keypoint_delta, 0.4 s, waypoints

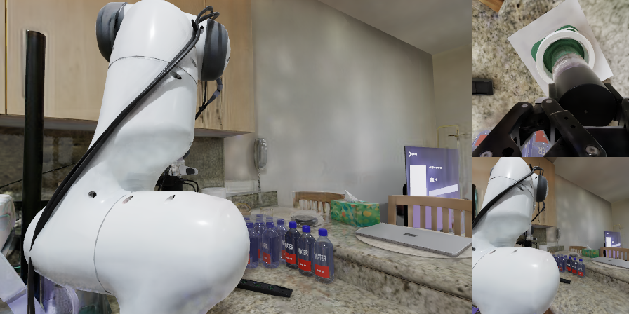R -225 205 856, 0 100 0, -92 0 39, 52. Camera 417, 0 -3 100, 100 3 0

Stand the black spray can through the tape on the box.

R501502496465500515539500484
